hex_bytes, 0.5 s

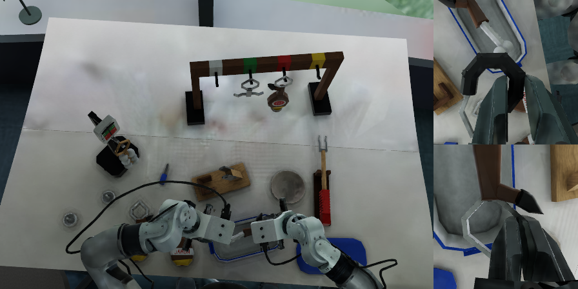R 140 1035 197, -39 87 29, -18 -38 91, 5. L -7 949 143, 41 91 -12, -29 0 -96, 14. Camera 1132, 1 93 37, 100 -1 0

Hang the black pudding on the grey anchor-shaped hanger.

80D75C8478E57E9919FFF80D80B7FD7F680D801FFF
